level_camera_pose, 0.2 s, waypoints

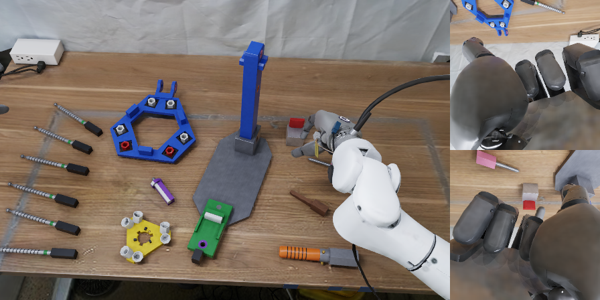R 171 707 561, -34 92 21, -50 1 -86, 39, tips -32 -142 236, -30 -193 238, -7 -141 131, 15 -145 126, 32 -144 124. L -425 543 556, 50 81 30, -36 -12 93, 88, tips -59 113 238, -60 214 237, -18 134 146, 1 139 144, 16 150 121. Camera 853, 0 79 61, 100 -1 0
R543677390466592521450501414039t500500500i500500500m500500500r500500500l500500500 L394636389550581530464488593088t500500500i500500500m500500500r500500500l500500500

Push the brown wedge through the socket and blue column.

R558691371477596516440499420041 L394636389550581530465488593090t500501500i501498500
